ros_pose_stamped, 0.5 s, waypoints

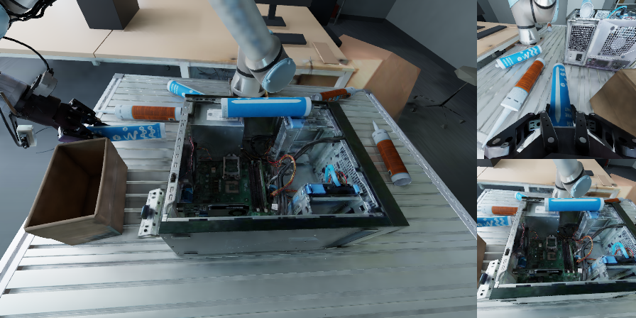R 333 -451 55, -16 62 -76, 97 25 -1, 48. Camera 737 -123 486, -60 11 -80, 5 99 10
pose: {position: {x: 0.3325, y: -0.4508, z: 0.0553}, orientation: {x: -0.578, y: -0.741, z: -0.209, w: 0.273}}
gripper: {position: 0.0478}

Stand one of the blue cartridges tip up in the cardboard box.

pose: {position: {x: 0.3880, y: -0.5125, z: 0.2321}, orientation: {x: -0.534, y: -0.830, z: -0.148, w: 0.058}}
gripper: {position: 0.0365}
